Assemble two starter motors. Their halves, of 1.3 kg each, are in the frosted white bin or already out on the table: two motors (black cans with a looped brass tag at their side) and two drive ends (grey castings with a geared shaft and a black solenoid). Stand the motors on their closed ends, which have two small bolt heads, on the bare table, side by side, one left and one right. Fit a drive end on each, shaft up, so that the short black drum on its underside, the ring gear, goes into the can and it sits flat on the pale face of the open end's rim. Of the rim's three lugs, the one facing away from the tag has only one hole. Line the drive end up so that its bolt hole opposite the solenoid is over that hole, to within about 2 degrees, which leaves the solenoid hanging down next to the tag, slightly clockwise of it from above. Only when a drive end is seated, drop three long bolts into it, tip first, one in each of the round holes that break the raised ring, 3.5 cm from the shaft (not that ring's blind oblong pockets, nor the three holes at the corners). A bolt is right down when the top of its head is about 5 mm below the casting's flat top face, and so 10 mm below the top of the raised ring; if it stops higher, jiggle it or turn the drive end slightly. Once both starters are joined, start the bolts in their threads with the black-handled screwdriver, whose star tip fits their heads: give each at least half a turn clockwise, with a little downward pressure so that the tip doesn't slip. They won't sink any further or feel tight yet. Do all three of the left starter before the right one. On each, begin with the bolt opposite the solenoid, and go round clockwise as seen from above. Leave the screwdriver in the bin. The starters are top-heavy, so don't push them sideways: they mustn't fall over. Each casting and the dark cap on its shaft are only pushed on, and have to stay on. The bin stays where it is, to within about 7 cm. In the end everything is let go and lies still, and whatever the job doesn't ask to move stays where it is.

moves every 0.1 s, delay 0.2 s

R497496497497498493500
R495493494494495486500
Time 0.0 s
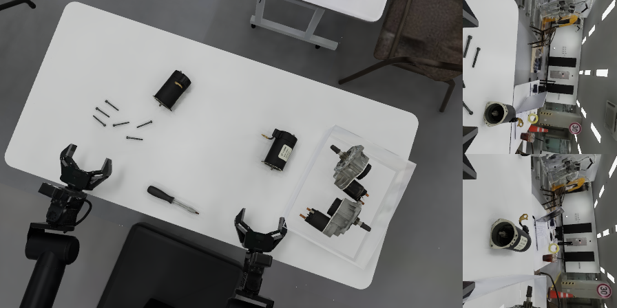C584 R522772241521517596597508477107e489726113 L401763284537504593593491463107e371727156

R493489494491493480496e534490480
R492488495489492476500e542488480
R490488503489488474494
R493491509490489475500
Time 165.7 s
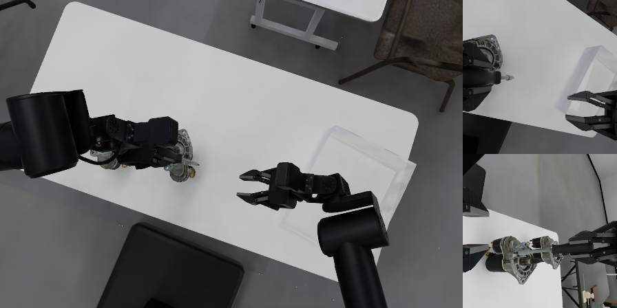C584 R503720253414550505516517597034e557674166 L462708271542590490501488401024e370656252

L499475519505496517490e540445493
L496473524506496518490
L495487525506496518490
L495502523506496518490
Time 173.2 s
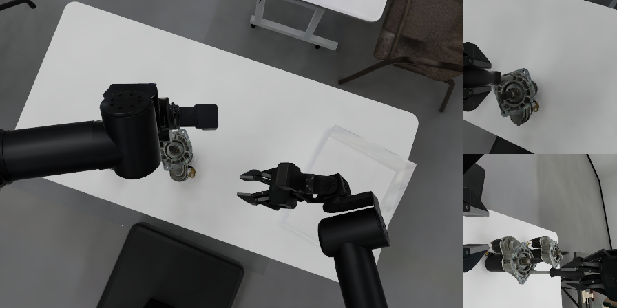C584 R503719253414550505516517597034e557674166 L459716285497600503507503400023e400637250

L500502500
L500503500
L500500500
hold
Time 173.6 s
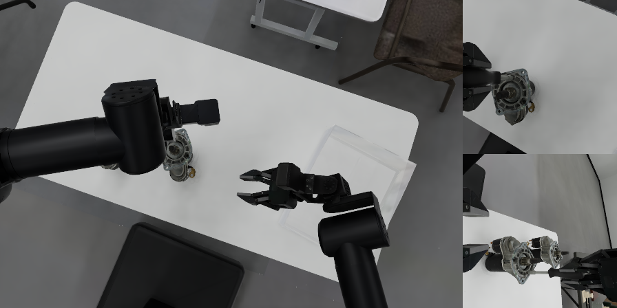C584 R503719253414550505516517597034e557674166 L460717285498600503513503401023e401640251

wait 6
L501500501
hold
L500500500500505500490
L499500499500509500490e496483497
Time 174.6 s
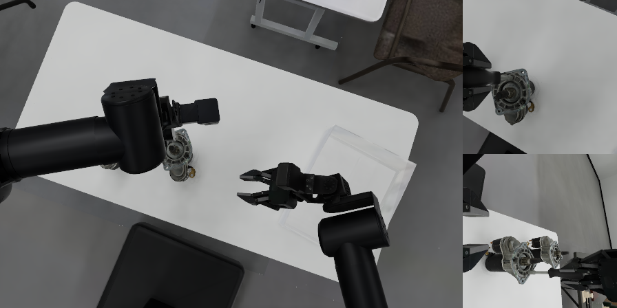C584 R503719253414550505516517597034e557674166 L460717285498600502514502401023e401639250

L497500499501515501490e492480496
L495499500501519501490
L495500501501520501490
L496502503501520501490
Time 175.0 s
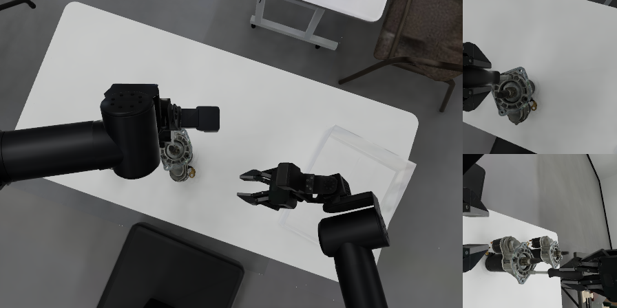C584 R503719253414550505516517597034e557674166 L461717285499600502497502400023e399635250

L498502503501520501490
L498501502501519501490
L498500500501519500490
L498500500501520500490
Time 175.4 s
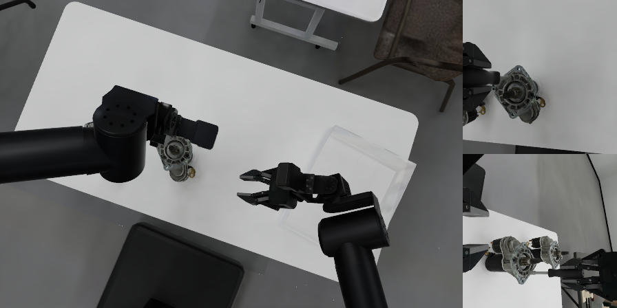C584 R503719253414550505516517597034e557674166 L460717285500600503471503404023e395631249

L497500500501520500490
L496500499501520500490e484502502
L496501500501520500490e484504502
L498504500500519499490
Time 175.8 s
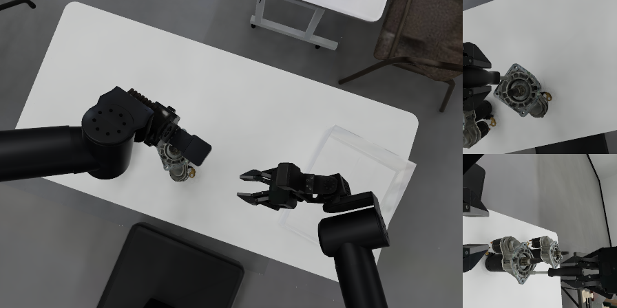C584 R503719253414550505516517597034e557674166 L460717285501600504441503420023e390629249

L498505501501519499490
L497504502501519500490
L497503501500520500490
L498502502500520500490
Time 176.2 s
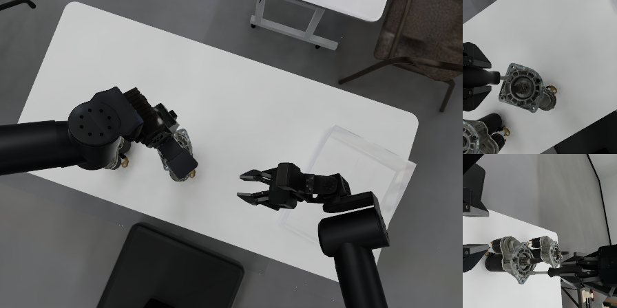C584 R503719253414550505516517597034e557674166 L459718284503600504420505441023e385631250

L498502502500510500490
L499502502
L499502501
L499501501
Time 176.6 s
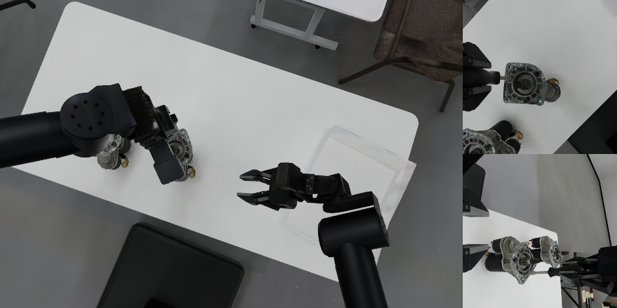C584 R503719253414550505516517597034e557674166 L459718284504600503409505459023e383632250

L500500500
hold
hold
hold
hold
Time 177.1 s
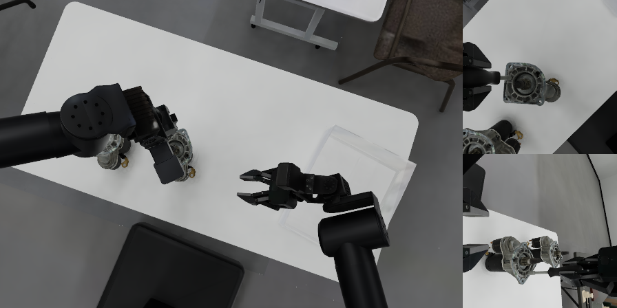C584 R503719253414550505516517597034e557674166 L459718285504600504409505458023e383632250

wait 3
L500492501499500499490
L499483502
L500470502499497499490
L502462502500494499490
L499460503501489499490
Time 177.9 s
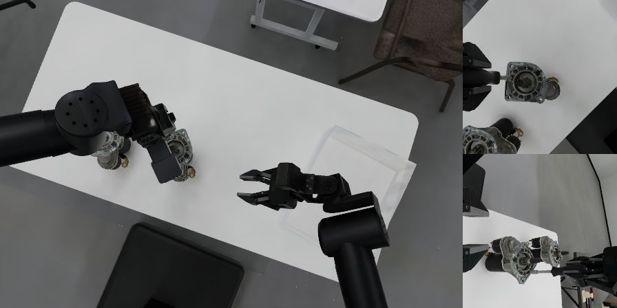C584 R503719253414550505516517597034e557674166 L458714284503600502410504457023e382630250

L495461503500486499490
L481470505500482500490
L469479507501478500490
L456490509500477500490e466499494
